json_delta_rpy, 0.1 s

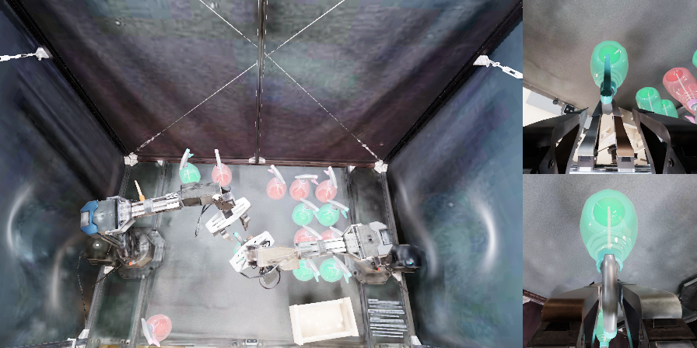R -6 38 216, 32 25 -92, -64 77 -2, 10. L 24 59 256, -30 -26 -92, 64 -77 1, 50. Camera -229 8 1245, 44 -2 -90, 2 -100 3

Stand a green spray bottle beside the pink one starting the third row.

{"right": {"position": {"x": 3.8, "y": -4.2, "z": -0.9}, "rotation": {"roll": -0.3, "pitch": 0.3, "yaw": 0.7}, "grip": 0.00}, "left": {"position": {"x": 4.8, "y": 3.3, "z": 11.0}, "rotation": {"roll": -0.2, "pitch": -0.5, "yaw": -0.7}, "grip": 0.84}}
